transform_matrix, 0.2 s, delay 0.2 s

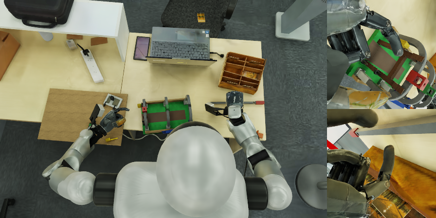R 472 -299 31, 21 -30 -93, 98 9 19, 29, tips 27 108 126, 18 143 135, 2 107 74, -19 110 78, -39 109 74. L 344 238 161, -7 -97 22, -86 18 48, 53, tips 55 -103 120, 62 -162 129, 28 -105 67, 7 -114 72, -12 -119 68. Camera -21 46 1323, 33 1 -94, 3 -100 0
right matrix: -0.024 0.977 0.212 0.472 0.950 0.088 -0.298 -0.299 -0.310 0.194 -0.931 0.031; gripper: 0.029; thumb: 0.027 0.108 0.126; index: 0.018 0.143 0.135; middle: 0.002 0.107 0.074; ring: -0.019 0.110 0.078; little: -0.039 0.109 0.074
left matrix: 0.511 -0.857 -0.073 0.344 0.157 0.177 -0.972 0.238 0.845 0.485 0.225 0.161; gripper: 0.053; thumb: 0.055 -0.103 0.120; index: 0.062 -0.162 0.129; middle: 0.028 -0.105 0.067; ring: 0.007 -0.114 0.072; little: -0.012 -0.119 0.068

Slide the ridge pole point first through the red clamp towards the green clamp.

right matrix: -0.027 0.979 0.204 0.481 0.949 0.089 -0.302 -0.303 -0.314 0.186 -0.931 0.025; gripper: 0.026; index: 0.018 0.144 0.135
left matrix: 0.510 -0.857 -0.074 0.344 0.157 0.177 -0.972 0.238 0.846 0.484 0.225 0.161; gripper: 0.058
